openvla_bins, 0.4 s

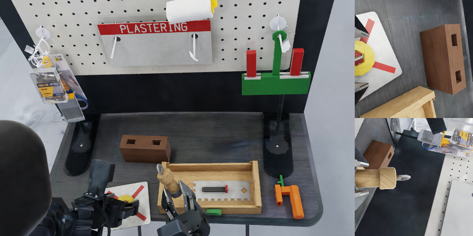R -4 172 846, -29 -68 67, 87 -48 -11, 34. L -141 220 954, 30 0 95, 94 17 -30, 65. Camera 883, -12 -63 -76

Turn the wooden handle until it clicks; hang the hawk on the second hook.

128 128 128 128 128 128 45 130 105 74 117 131 106 145
